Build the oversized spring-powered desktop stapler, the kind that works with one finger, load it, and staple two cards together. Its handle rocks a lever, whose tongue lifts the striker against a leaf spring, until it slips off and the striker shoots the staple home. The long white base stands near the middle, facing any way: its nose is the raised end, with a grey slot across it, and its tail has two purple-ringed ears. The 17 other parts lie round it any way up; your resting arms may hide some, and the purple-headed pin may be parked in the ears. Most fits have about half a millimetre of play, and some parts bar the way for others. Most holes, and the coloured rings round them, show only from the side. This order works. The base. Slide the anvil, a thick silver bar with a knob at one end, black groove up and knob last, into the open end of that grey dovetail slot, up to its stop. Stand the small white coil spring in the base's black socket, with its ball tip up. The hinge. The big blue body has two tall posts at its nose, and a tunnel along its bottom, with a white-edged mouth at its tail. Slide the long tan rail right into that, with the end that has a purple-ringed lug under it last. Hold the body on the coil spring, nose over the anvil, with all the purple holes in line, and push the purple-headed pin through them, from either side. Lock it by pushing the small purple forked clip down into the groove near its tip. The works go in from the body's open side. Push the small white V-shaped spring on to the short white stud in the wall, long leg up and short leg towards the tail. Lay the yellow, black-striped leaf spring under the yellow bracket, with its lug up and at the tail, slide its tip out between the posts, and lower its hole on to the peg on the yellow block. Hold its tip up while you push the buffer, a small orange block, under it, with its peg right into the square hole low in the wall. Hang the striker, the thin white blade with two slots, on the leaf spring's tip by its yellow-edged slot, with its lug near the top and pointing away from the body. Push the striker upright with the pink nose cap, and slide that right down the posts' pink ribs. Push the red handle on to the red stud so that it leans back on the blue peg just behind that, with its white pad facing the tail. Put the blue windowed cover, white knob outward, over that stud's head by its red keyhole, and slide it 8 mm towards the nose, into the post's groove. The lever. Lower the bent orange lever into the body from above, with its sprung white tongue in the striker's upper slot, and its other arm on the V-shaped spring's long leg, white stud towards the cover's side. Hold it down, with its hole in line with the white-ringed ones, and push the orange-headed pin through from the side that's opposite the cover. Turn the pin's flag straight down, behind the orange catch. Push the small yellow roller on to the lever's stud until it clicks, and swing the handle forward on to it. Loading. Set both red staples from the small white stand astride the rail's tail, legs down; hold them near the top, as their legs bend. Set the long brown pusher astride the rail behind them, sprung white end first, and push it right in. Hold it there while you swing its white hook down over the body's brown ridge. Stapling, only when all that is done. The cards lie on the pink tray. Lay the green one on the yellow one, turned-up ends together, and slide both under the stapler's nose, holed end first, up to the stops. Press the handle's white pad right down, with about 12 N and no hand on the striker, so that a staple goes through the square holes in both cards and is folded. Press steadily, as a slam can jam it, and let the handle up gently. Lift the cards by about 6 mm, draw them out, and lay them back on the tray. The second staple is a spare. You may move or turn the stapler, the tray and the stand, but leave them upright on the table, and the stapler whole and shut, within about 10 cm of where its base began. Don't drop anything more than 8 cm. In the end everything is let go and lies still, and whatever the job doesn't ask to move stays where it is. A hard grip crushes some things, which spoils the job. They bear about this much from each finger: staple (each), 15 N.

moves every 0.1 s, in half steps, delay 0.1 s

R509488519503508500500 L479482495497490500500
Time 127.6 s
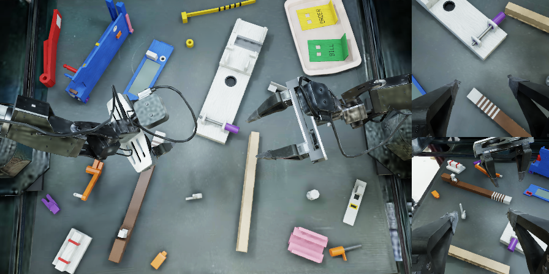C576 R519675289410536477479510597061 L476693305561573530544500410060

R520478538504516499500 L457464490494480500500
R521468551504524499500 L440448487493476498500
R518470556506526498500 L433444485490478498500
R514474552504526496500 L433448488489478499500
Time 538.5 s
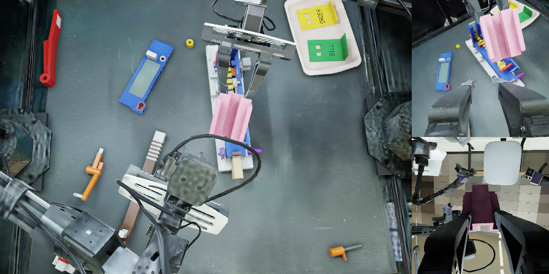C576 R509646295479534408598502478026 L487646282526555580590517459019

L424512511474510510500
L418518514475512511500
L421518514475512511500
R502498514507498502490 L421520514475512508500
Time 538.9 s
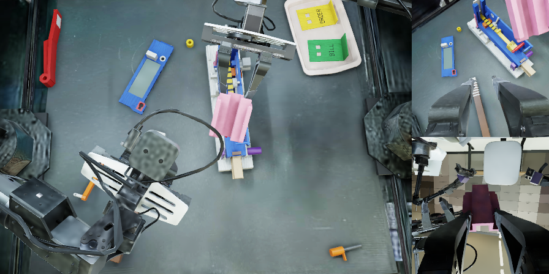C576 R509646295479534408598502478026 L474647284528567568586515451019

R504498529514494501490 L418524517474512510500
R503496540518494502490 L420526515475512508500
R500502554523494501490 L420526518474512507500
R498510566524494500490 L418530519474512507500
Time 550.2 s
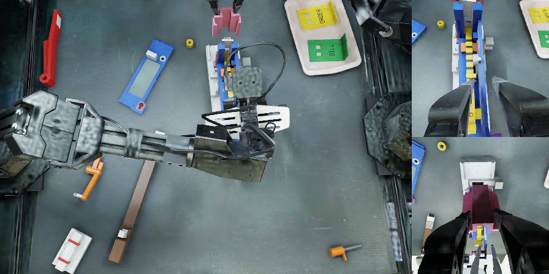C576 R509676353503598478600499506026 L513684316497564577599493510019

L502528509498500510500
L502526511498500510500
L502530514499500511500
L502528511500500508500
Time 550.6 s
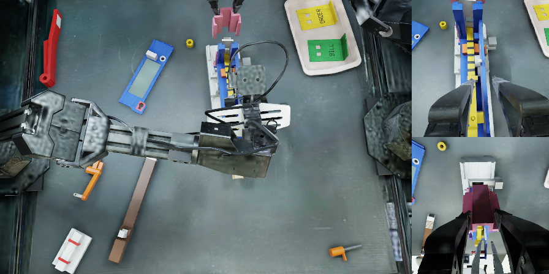C576 R509676353503598478600499506026 L513686317494564576599497510019

L504522504
L504520499
L506518500
L504520499
L504520499
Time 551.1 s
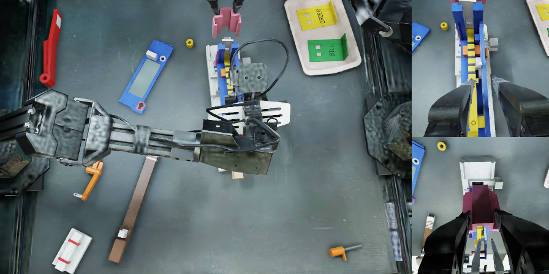C576 R509676353503598478600499507026 L513687318494564576599498510019

L503514500
L503508500
L501504501
hold
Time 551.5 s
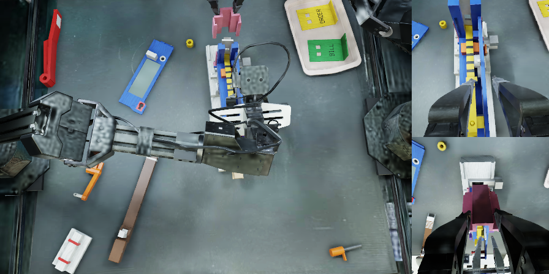C576 R509676353503598478600499507026 L513688318493564576600499510019

hold
hold
L499500501500498500481
L500500500500498500481
L499500501500500500492
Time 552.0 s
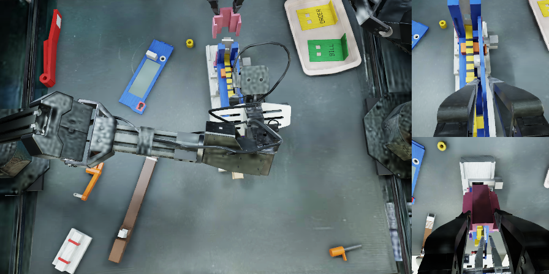C576 R509676353503598478600499507026 L513689318493564576599499510004

hold
hold
hold
hold
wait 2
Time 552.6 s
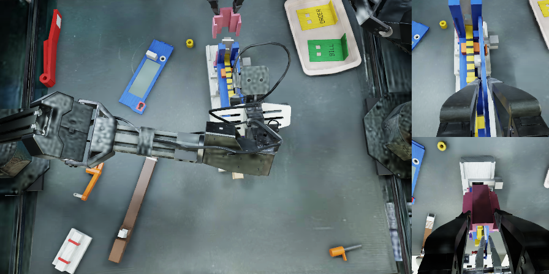C576 R509676353503598478600499507026 L513689318493564576600499510004

hold
hold
hold
R500504492499500501490
R502508485497500503490
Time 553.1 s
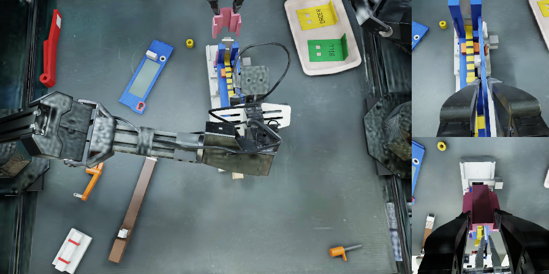C576 R509676353503598478600499506026 L513689318493564576600499510004

R502504485
R501500483
R500500482
R500500482
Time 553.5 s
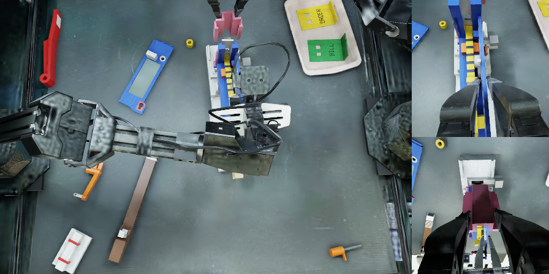C576 R510677351502597477600500506026 L513689318493564576600499510004

R498500480
R498502477
R498500480
R497498484
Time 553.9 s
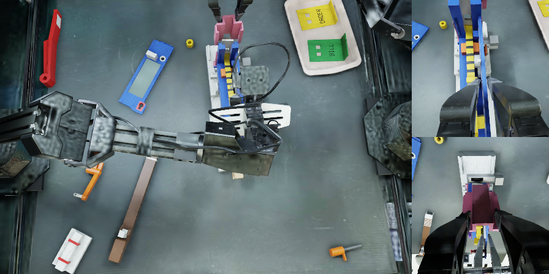C576 R510677349502597477600500506026 L513689318493564576600499510004

R498500491
R499502493
R498500494
R499500496
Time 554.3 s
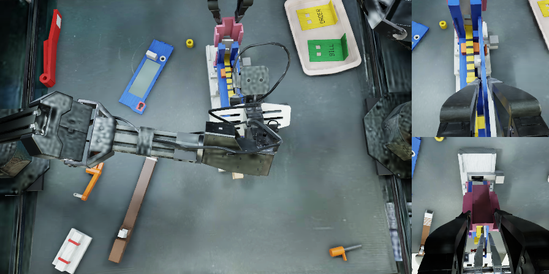C576 R510677348502597477600500507026 L513689318493564576600499510004

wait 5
R499502499
hold
hold
hold
hold
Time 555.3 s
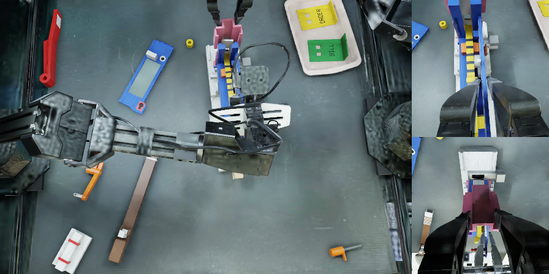C576 R510677347502597477600500507026 L513689318493564576600499510004

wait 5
R501500499
R500498497
R499498493
R501498489
R501500489
R500498492
R500500494
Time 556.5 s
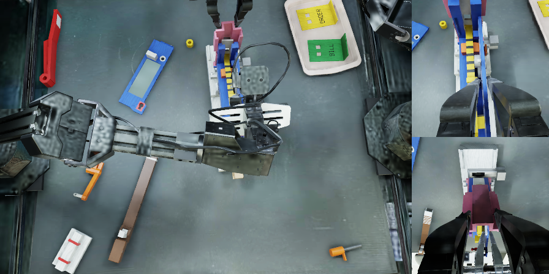C576 R510677346502597477600500507026 L513689318493564576600499510004

R499498496
hold
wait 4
R500500494
R502502490
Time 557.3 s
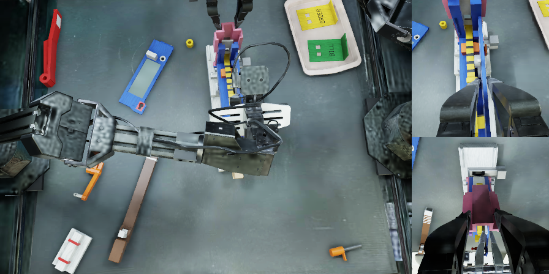C576 R510677345502597477600500507026 L513689318493564576600499510004

R502502487
R501502489
R500502492
R500504497
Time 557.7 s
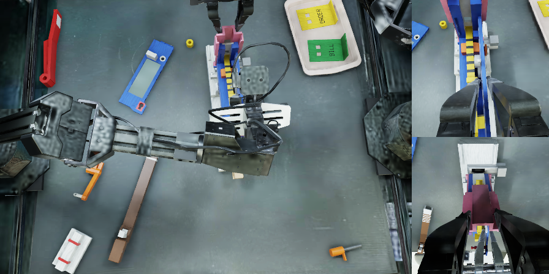C576 R510677343501597477600500506026 L513689318493564576600499510004

R500504497
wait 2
R500508500499500499490
R500514503
R501512501
R500516503
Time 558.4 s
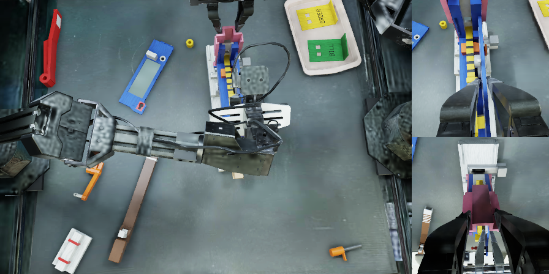C576 R510678343501597477600500506026 L513689318493564576600499510004

R501520504
R500518503
R500514503
R500512503
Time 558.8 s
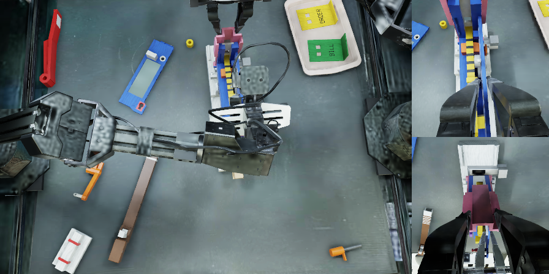C576 R510679344501597477600500506026 L513689318493564576600499510004

R500512503
R501510501
R500510503
R500508503
R500504503
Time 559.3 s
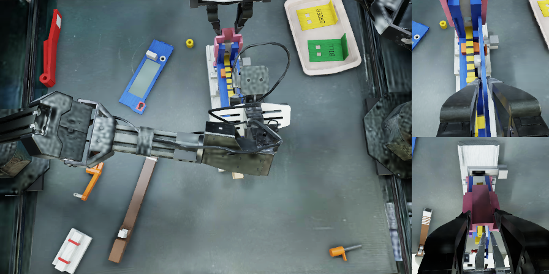C576 R510680344502597477600500506026 L513689318493564576600499510004

hold
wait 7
R500514500
R500530503
R500542503
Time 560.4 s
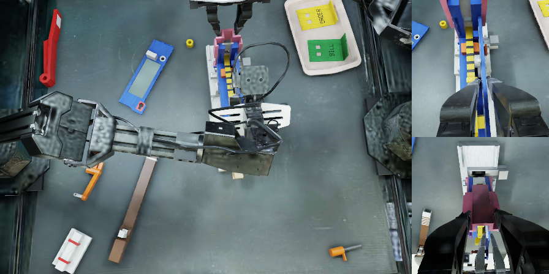C576 R510681344502597477600500507026 L513689318493564576600499510004

R500546503
R500532500
R500530500
R501530501
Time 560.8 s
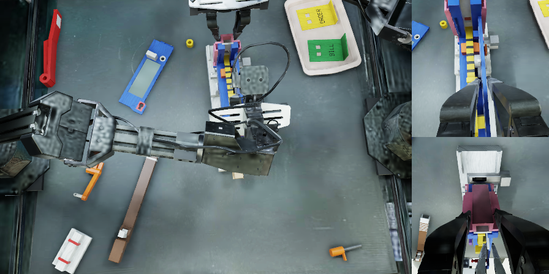C576 R510687344502597477600500507026 L513689318493564576600499510004

R503530503
R501522501
R500520500
R501522501
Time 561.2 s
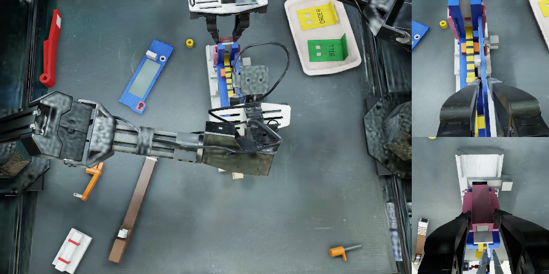C576 R510690344502597477600500507026 L513689318493564576600499510004

R500518500
R501518501
R500520500
R501518501
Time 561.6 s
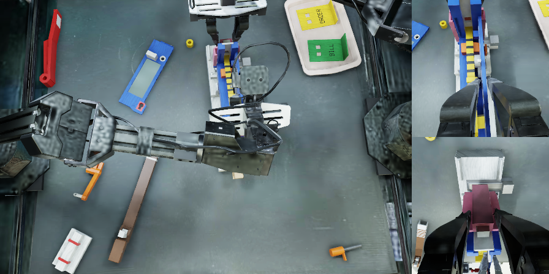C576 R510693344502597477600500507026 L513689318493564576600499510004

R500512500
R500508500
R500506500
R500506500
R500506500
R501506499
hold
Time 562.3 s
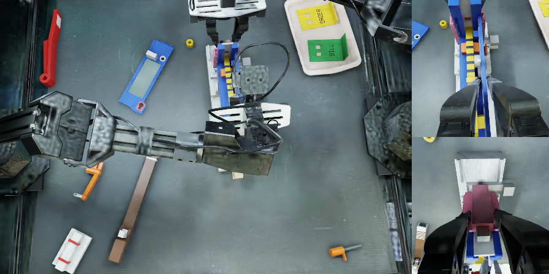C576 R510694345502597477600500506026 L513689318493565576599499510004

hold
hold
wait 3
R500500500500500500514 L501498499500500500528
R500498500500500500510 L501498499500500500528
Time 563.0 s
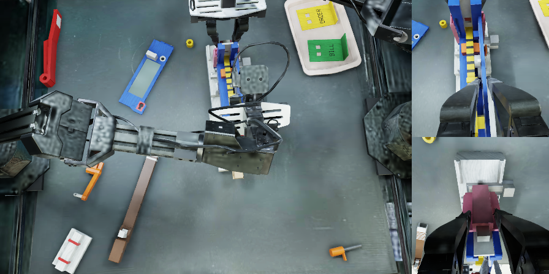C576 R510694345501597477600500506026 L513689318493565576599499510011

R499498499500500500508 L501500499500500500521
hold
R499478501
R501456507
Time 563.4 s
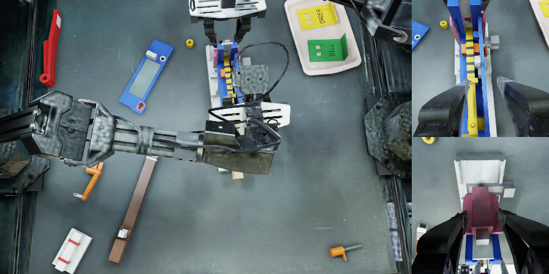C576 R510694345502597476600500506035 L513689318493564576599499510031

R498438513
R498430515503500503500
R517428504508496509500 L501504499
R536428492512492513500
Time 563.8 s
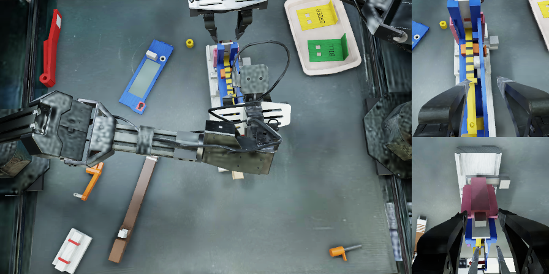C576 R511686345503597476600499509035 L513688318493565576599499510031

R542430487513490515500
R549442477513490515500
R560452471513490515500
R563456465512490516500
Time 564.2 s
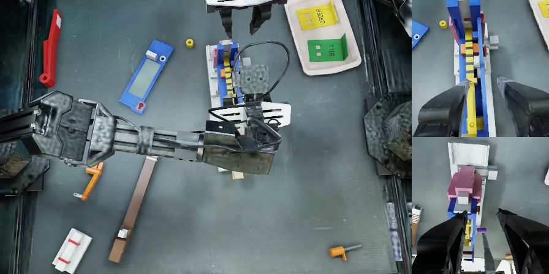C576 R520678342497599483599505514035 L513689318493564576599499510031

R565460461512490516500
R566468457512488513500
R566472457512488513500
R566476457512488513500
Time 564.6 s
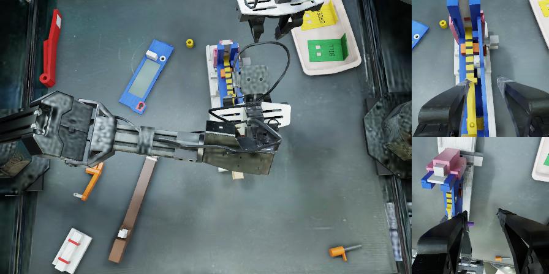C576 R532673335490599489597512521035 L513689318493564576599499510031

R566478457511488512500
R563480457511488512500
R566484457511488512500 L501488486
R568488456511488512500 L503478476
